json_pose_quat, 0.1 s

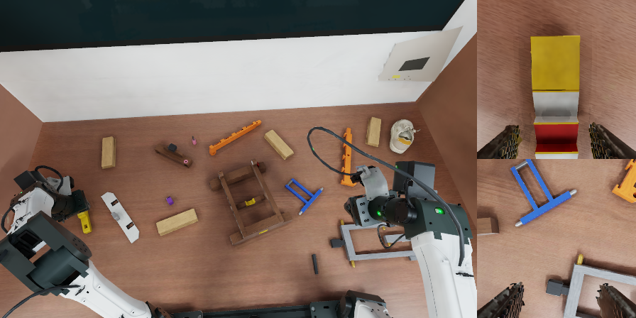R 253 -279 221, 42 9 -90, 18 -98 -1, 48. L 368 569 27, 23 10 -97, 38 -93 0, 47. Camera 57 43 865, 48 -3 -88, -7 -100 -1
{"right": {"position": [0.253, -0.279, 0.221], "rotation": [0.025, -0.972, -0.089, -0.217], "gripper": 0.048}, "left": {"position": [0.368, 0.569, 0.027], "rotation": [0.027, -0.974, -0.190, -0.124], "gripper": 0.047}}

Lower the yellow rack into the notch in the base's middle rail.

{"left": {"position": [0.367, 0.569, 0.026], "rotation": [0.026, -0.974, -0.191, -0.123], "gripper": 0.044}}
